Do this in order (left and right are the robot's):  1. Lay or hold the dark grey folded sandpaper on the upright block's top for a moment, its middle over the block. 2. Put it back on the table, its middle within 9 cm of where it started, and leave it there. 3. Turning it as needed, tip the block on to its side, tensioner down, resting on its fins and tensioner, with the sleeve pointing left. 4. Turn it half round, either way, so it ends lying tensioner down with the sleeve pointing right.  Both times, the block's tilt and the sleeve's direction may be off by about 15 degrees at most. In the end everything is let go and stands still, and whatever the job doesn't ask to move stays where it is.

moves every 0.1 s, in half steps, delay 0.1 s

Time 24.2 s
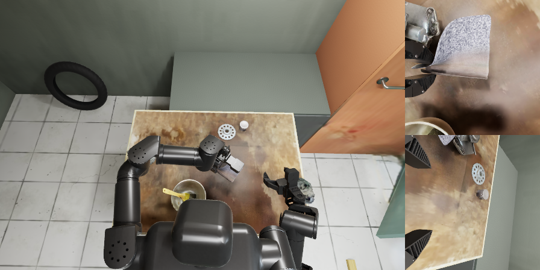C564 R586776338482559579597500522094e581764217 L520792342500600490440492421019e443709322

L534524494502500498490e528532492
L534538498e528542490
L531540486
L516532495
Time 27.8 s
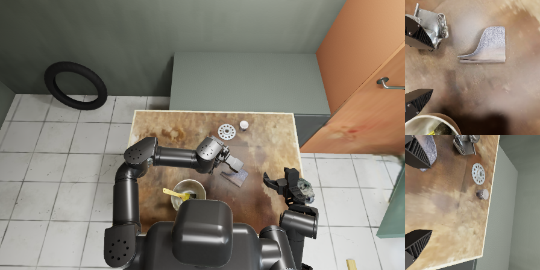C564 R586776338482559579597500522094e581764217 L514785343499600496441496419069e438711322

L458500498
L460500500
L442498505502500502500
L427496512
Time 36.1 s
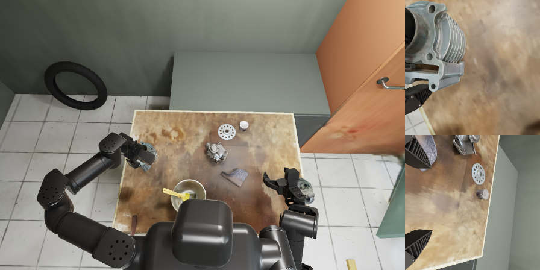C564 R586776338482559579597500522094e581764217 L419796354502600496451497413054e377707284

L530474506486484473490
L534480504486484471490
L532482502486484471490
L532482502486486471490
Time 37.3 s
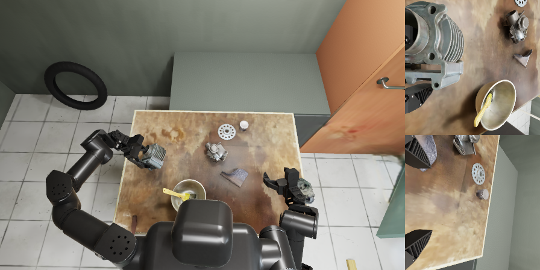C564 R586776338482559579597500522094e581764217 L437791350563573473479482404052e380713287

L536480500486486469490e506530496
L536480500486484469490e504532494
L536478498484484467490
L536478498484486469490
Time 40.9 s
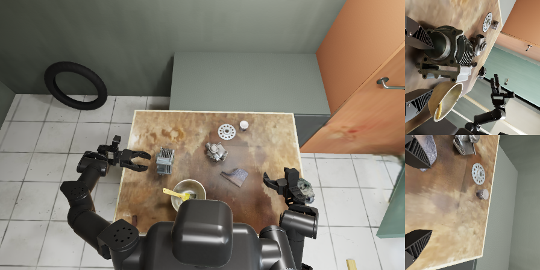C564 R586776338482559579597500522094e581764217 L435789350597520487497454411071e385729285

L492448502489482527520
L504450500489482527509
L508450498489482527500
L506450500490482529500
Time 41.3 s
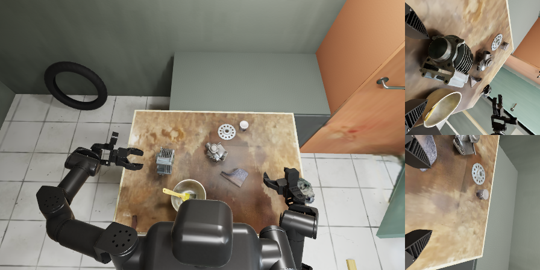C564 R586776338482559579597500522094e581764217 L432782350592540499522448418095e375715276

L510452501490484529500
L512452503489484527500
L516458505491482527500
L516462505491480527500
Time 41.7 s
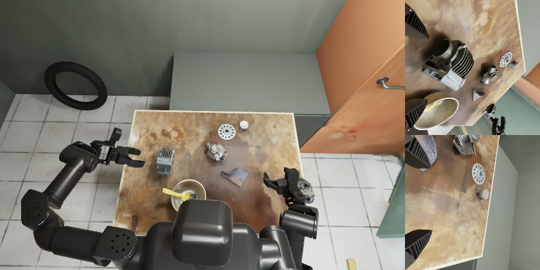C564 R586776338482559579597500522094e581764217 L432776351580559507545447428095e371707270

L522466503489482527500
L522470505490482529500
L530474506490482529500
L531478508489482527500
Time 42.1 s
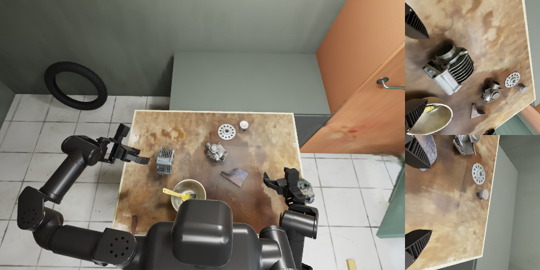C564 R586776338482559579597500522094e581764217 L435772351563576512567453442095e372704273

L535486508489482527500
L533490510490482529500e529506560
L535494510488482529500e534504562
L539500510485480527500
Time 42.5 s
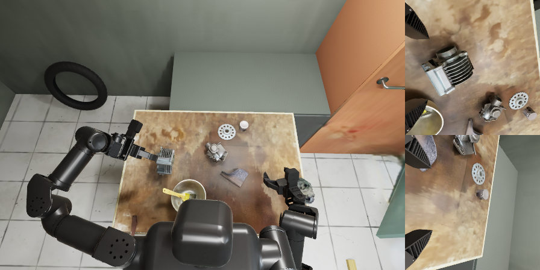C564 R586776338482559579597500522094e581764217 L441770352544589512583465456095e377703283

L539504510486478529500
L535506508488480529500
L520502503493490516500
L516504503493490514500
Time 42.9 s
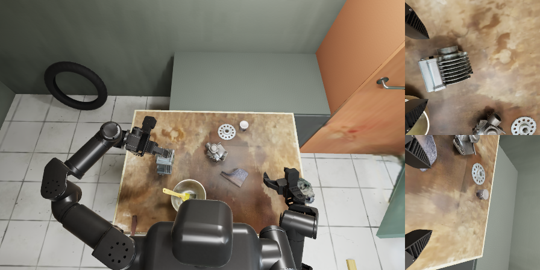C564 R586776338482559579597500522094e581764217 L448771353524597508594479472095e384702294

L518506505493486518500
L524506501493488516500
L514502499496494508500
L508502500496496506500
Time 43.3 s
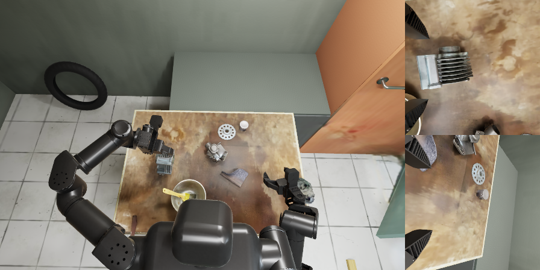C564 R586776338482559579597500522094e581764217 L451773354512599505598489481095e388701299

L508506500495494510500
L512508501495492512500
L510510501495492512500e521478521
L508508502497492510500e521472519
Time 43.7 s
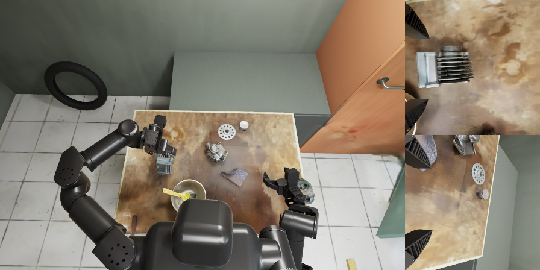C564 R586776338482559579597500522094e581764217 L452775353504600502599496486095e391700302

L504500502498496506500
hold
hold
hold
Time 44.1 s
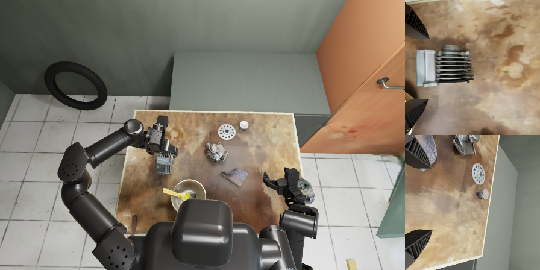C564 R586776338482559579597500522094e581764217 L453776353500600500599500489095e394697305

hold
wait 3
L498524504500496500500
L496544506
L496548500498496500500
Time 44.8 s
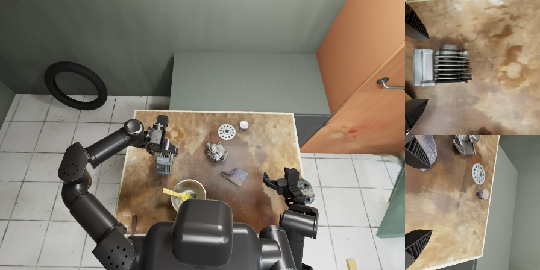C564 R586776338482559579597500522094e581764217 L453778354501600501599499490095e394698305

L498540498
L498534498
L498530496
L500524498
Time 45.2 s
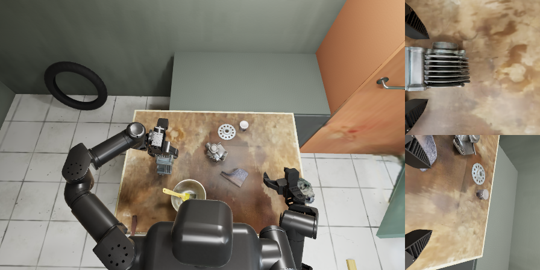C564 R586776338482559579597500522094e581764217 L453785355501600500600499491095e394701305

L500520498
L498514498
L498514498
L500518498
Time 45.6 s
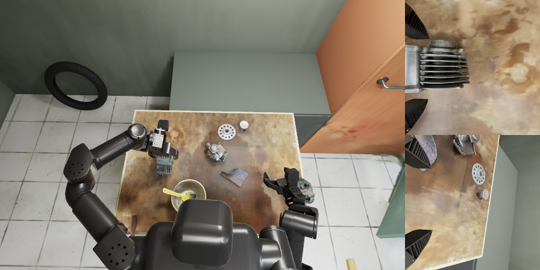C564 R586776338482559579597500522094e581764217 L453788354501600500600499491095e395702306

L500520498
L498516498
L498510498
L500506498
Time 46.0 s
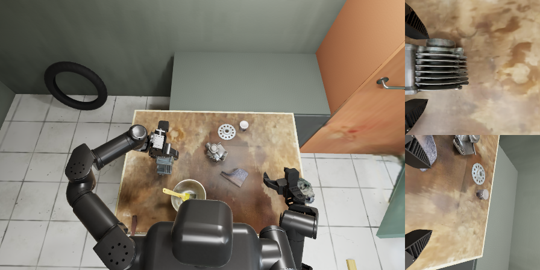C564 R586776338482559579597500522094e581764217 L453790355501600500600499491095e395703306

L500504498
L500504498
L500504498
hold
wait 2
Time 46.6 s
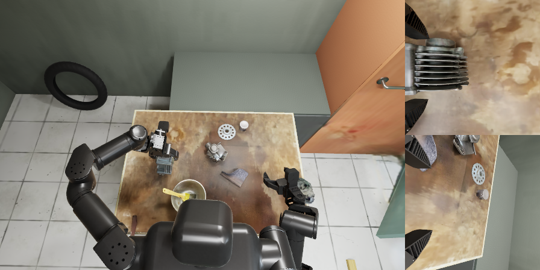C564 R586776338482559579597500522094e581764217 L453791354501600500600499491095e395703306

hold
L500500500500500500460
L500500500500500500460
L500500500500500500460
L500500500500500500460
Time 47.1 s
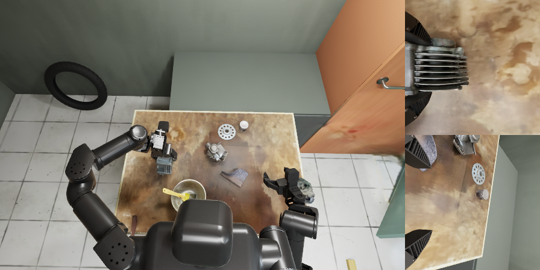C564 R586776338482559579597500522094e581764217 L452791354501600500600499491075e395703306

L502500500500500500460
L500500500500500500460
L500500500500500500460
L500492500
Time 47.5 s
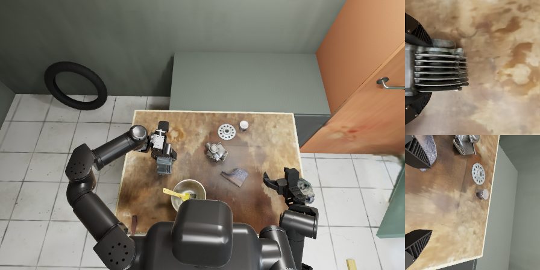C564 R586776338482559579597500522094e581764217 L452791354500600500600500492074e395703306

L500484500
L502474500500514500490
L502466506502528500490
L501472514504528498490
L501480514506526498490
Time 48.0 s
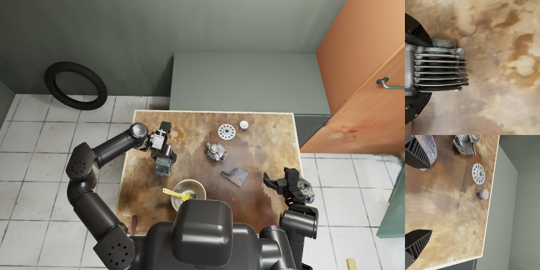C564 R586776338482559579597500522094e581764217 L452789353500600498598500479074e396702307

L501484512508530498490
L505482512508536498490
L507482510510536495490
L507484510512536493490
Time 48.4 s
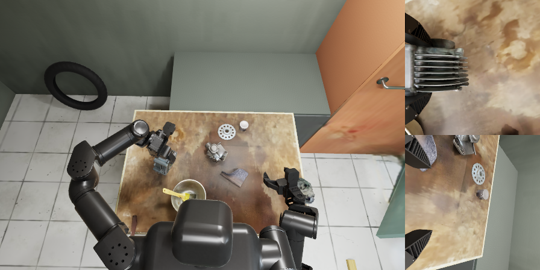C564 R586776338482559579597500522094e581764217 L452787354501600502590500456074e397702308

L506484506512536491490
L506482506512536491490
L506482506510538491490
L506482506510538491490
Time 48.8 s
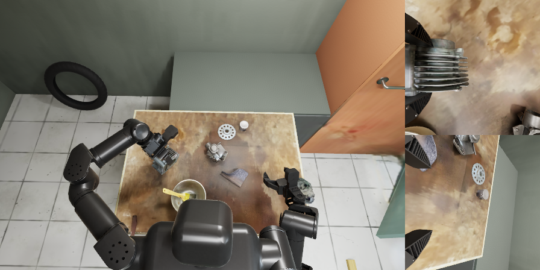C564 R586776338482559579597500522094e581764217 L452787354507600507574499433074e396704306

L508484506508536492490e485490489
L508486506506538494490e485472491
L502484508506538500490
L500486508504538502490
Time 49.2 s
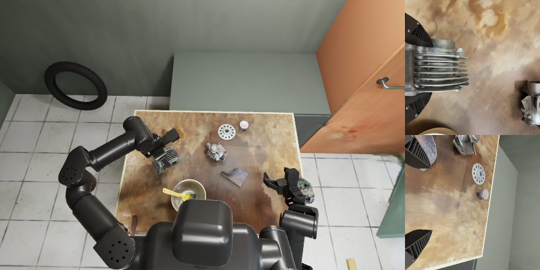C564 R586776338482559579597500522094e581764217 L453786354514599506553498415074e393703304

L502490506500538504490
L500490508500538508490
L501492510503538510490
L501492510503538510490
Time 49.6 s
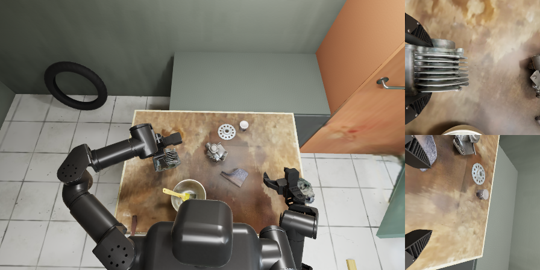C564 R586776338482559579597500522094e581764217 L453787354511599500528497404074e394697305

L499494510503538512490e517458509
L499494510505538512490
L499492510505538510490
L499490510504536508490
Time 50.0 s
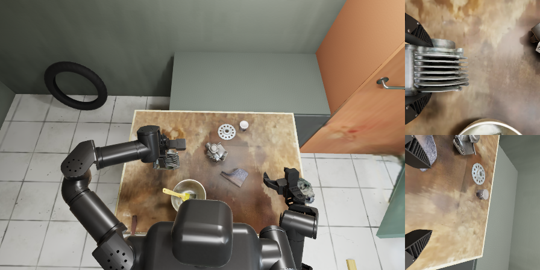C564 R586776338482559579597500522094e581764217 L453788354504600498500498400074e397691306

L501490512504552504490
L501488512504568502490
L497488510504572500490
L495490514504570500490
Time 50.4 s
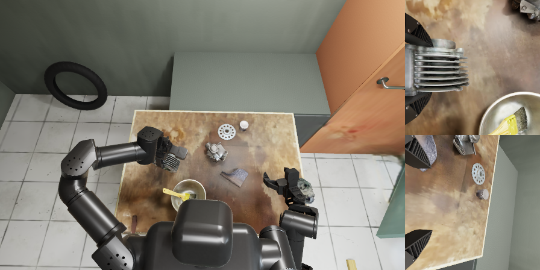C564 R586776338482559579597500522094e581764217 L454788353500600497458498409074e396687306

L495488514504570500490e487504491
L497488514504570498490e492508494
L501492514504570498490
L501492512504572498490
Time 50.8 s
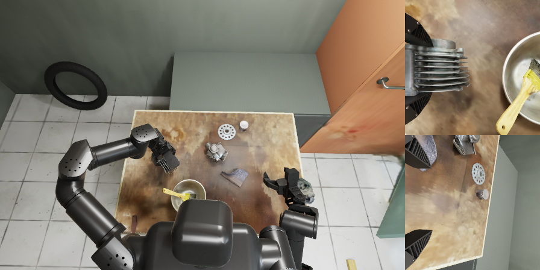C564 R586776338482559579597500522094e581764217 L454787353499600498417498444074e395687305

L501492512502570498490
L501492512502570498490
L503496514502556498490
L505498514502540498490e517512515
